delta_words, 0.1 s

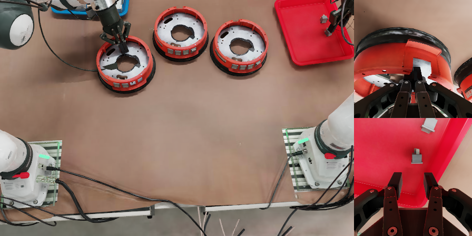R 638 1006 755, 6 99 -11, 89 -1 45, 38. L -218 1038 671, 26 87 -43, 84 2 55, 0. Camera 1085, 0 94 34, 100 0 0

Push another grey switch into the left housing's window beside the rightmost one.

R right 2 down 2 away 4 tipaway 0 close 1 L left 3 down 29 near 7 tipaway 1 close 1
